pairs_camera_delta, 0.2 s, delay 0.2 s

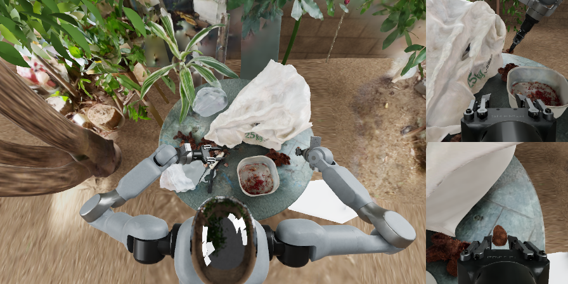R 473 48 1311, 7 -6 100, 99 11 -6, 30. L 45 59 1211, 86 -2 51, 26 88 -40, 47. Camera 1313, -2 -41 -91

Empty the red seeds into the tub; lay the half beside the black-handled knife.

R: position x=-39 y=+12 z=-32 rotation rx=+3.6 ry=-7.0 rz=-15.1 grip=-6 | L: position x=+36 y=+9 z=+6 rotation rx=+0.4 ry=+4.7 rz=+10.2 grip=-1
